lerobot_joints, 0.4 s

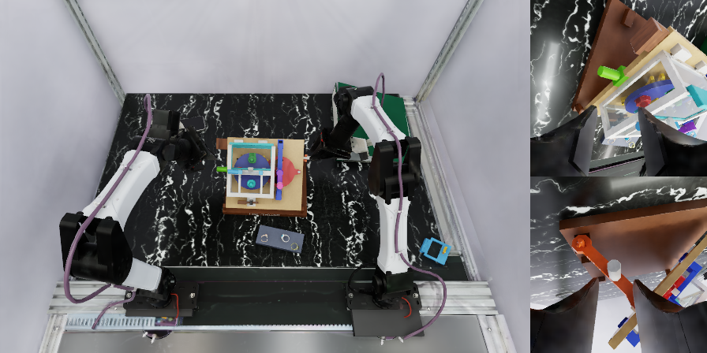R joints 10 133 118 -81 -20 103, 417 -140 107, -14 33 -93, -98 5 17, 36. L joints -10 83 67 -37 12 -44, 345 186 182, 55 -31 -78, 34 -77 54, 44. Camera -178 10 968, 51 1 -86, 0 -100 -1
{"right_j1.pos": 9.7, "right_j2.pos": 132.6, "right_j3.pos": 118.4, "right_j4.pos": -81.4, "right_j5.pos": -20.3, "right_j6.pos": 103.1, "right_grip.pos": 41, "left_j1.pos": -10.0, "left_j2.pos": 83.1, "left_j3.pos": 66.9, "left_j4.pos": -37.1, "left_j5.pos": 12.0, "left_j6.pos": -44.3, "left_grip.pos": 51}

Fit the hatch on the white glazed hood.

{"right_j1.pos": 6.1, "right_j2.pos": 133.5, "right_j3.pos": 126.8, "right_j4.pos": -90.4, "right_j5.pos": -17.6, "right_j6.pos": 99.0, "right_grip.pos": 42, "left_j1.pos": -3.6, "left_j2.pos": 81.4, "left_j3.pos": 60.2, "left_j4.pos": -35.9, "left_j5.pos": 28.1, "left_j6.pos": -57.0, "left_grip.pos": 51}
